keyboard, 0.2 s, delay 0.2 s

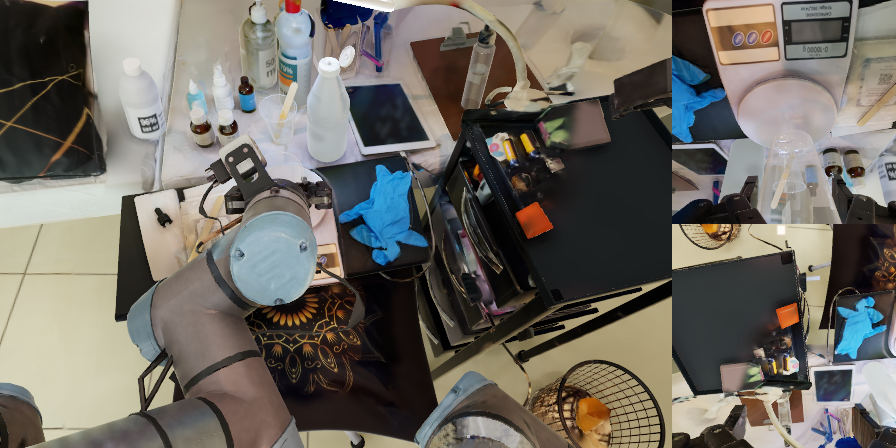R 336 329 332, -2 87 50, -100 2 -8, 87. L -60 577 391, -7 68 73, -100 -1 -9, 65. Camera 752, 4 87 49, 100 -4 0

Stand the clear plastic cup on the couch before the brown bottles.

L> a13 f10 w20 k1
